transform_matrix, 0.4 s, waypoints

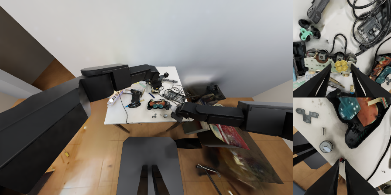R 399 -156 15, 11 17 -98, 82 -57 0, 14. L 623 -42 53, 8 -18 -98, -92 -38 0, 50. Base. Camera 219 26 583, 50 1 -87, 1 -100 -1
right matrix: 0.555 0.824 0.112 0.399 0.807 -0.566 0.166 -0.156 0.200 -0.002 -0.980 0.015; gripper: 0.014
left matrix: 0.374 -0.924 0.079 0.623 -0.906 -0.382 -0.181 -0.042 0.197 -0.004 -0.980 0.053; gripper: 0.050
base: 0.000 0.000 0.000

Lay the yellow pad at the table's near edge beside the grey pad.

right matrix: 0.557 0.823 0.111 0.399 0.806 -0.568 0.165 -0.156 0.198 -0.003 -0.980 0.015; gripper: 0.032
left matrix: 0.374 -0.924 0.075 0.623 -0.907 -0.382 -0.178 -0.041 0.193 -0.001 -0.981 0.049; gripper: 0.041
base: 0.000 0.000 0.003
